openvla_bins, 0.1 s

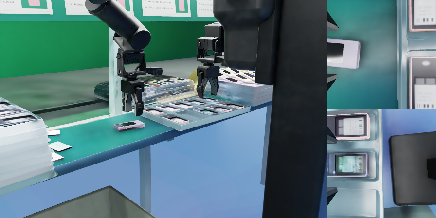R 185 -60 1350, 0 97 26, -78 17 -61, 65. L -113 11 1214, 2 97 25, 60 19 -78, 66. Camera 384, 0 -97 -26

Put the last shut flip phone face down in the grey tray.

128 128 128 128 128 128 157 127 128 128 128 129 128 159
